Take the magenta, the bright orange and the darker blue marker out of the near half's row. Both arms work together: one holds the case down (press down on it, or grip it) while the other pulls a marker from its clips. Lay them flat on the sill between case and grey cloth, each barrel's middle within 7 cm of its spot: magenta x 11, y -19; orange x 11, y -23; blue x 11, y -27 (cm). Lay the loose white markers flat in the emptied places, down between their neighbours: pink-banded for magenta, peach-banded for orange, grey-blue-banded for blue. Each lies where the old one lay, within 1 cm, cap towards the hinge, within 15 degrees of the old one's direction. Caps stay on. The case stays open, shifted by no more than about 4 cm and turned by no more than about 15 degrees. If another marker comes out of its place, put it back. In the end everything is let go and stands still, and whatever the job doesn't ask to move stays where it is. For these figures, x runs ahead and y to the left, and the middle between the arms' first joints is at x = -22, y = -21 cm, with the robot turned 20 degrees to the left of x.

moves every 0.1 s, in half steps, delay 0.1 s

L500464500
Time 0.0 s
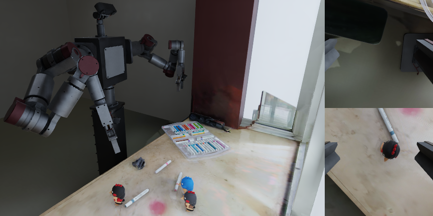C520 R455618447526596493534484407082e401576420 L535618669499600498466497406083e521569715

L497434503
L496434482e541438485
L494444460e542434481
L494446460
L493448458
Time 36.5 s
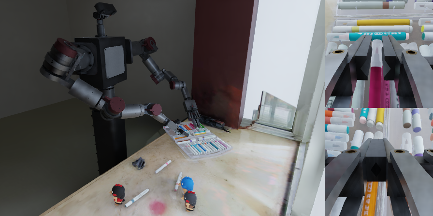C520 R542664573569564534544500410000e438593496 L562660597526567431406501466012e503589710

R499506496 L478414468510500503490
R496506495 L477404464509502501490
R496506495 L479404465508502499490
R498506494 L478404463509502501490
R497506497 L477402464507502502490
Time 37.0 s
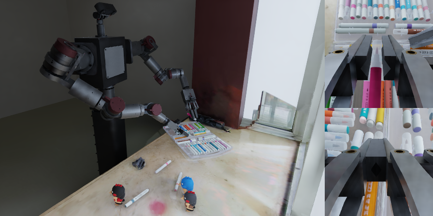C520 R542664573569564534544500410000e438593496 L556639590523574437406500465012e510587704

R499506496 L489438476
R499506496 L500480489
R497506497
R496506495
R497506497
R497506497
R497506497
R498508494
R498472494
R497436497
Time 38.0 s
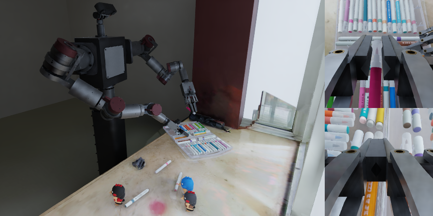C520 R541663572569565534544500410000e437593495 L554628585523575438406501466012e516584697

R492434477500500500540
R485442465502500499540
R483452453500502500536
R482450455498500501517
R490474472498500501505
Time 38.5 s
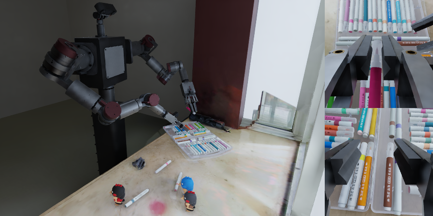C520 R538648565568565533544500410042e437595487 L554628585523575438406501466012e516584697

R499496490
hold
hold
hold
R501500497503502501500e497502499
R506502487503508503500e500500500
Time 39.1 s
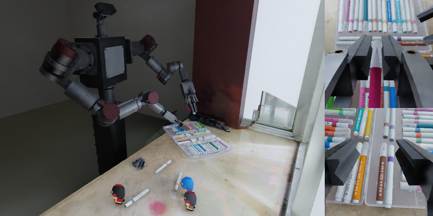C520 R537646562568565533543500410044e437596484 L554628585523575438406501466012e516584697

R508504476506514506500e501498502
R514504463510522509500e503498501
R517506452514530514500e503496503
R516508443514534516500e504496505
R516510437517540517500e506496504
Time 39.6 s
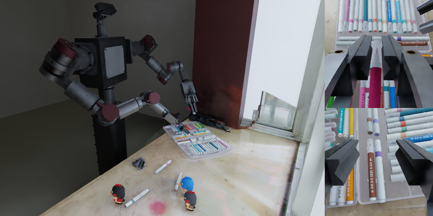C520 R540648552567570524520514403044e437595484 L554628585523575438406501466012e516584697

R513512430520546520500e506494504
R509512425523550522500e506494504
R503514420524554521500e506494504
R498518416525556523500e506494504
R489522417525560523500e508492506
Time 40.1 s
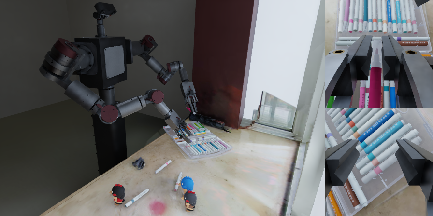C520 R542651533561579510472533410044e438594485 L554628585523575438406501466012e516584697

R480522420525564523500e508492506
R471522423524564525500e508490506
R466522427524566525500e510490505
R459522434523566524500e508492504
R452520443521564522500e505492502
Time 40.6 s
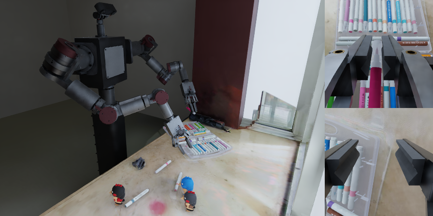C520 R535658511543590497419537455044e440592486 L554628585523575438406501466012e516584697

R448518450521564522500e507492502
R445518458519562523500e507492502
R445516464516558522500e508492504
R445512471514554521500e507492502
R446508479512550521500e507492502
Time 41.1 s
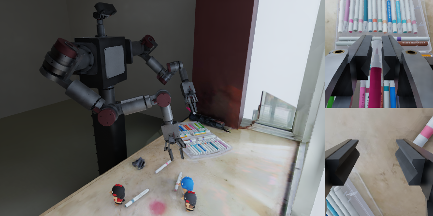C520 R519663499518598496404519522044e442589487 L554628585523575438406501466012e516584697

R450506484509546520500e507492502
R456504490508540516500e504494501
R464502494507532513500e502498499
R471502496504526511500e502498499
R478500497503518509500e503498501
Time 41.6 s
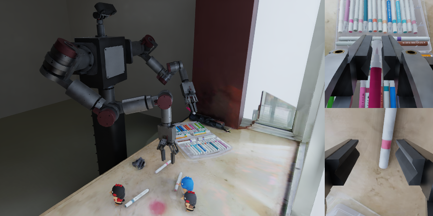C520 R508664496503600499416504554044e444588487 L554628585523575438406501466012e516584697

R487498498501510504500e501500502
R496500499e498502501
hold
hold
hold
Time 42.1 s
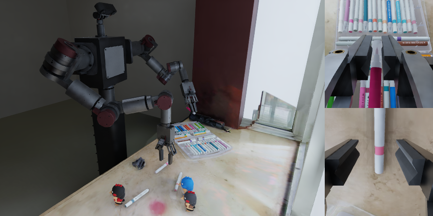C520 R506664496501600499420501560044e444588487 L554628585523575438406501466011e515585695

hold
L494508489e500502489
L478530461502500506490e499510466
L452558424501504510490e494518436
L425576391500506511490e486522414
L401584372501508510490e477520394
L383582361505512507490e467516378
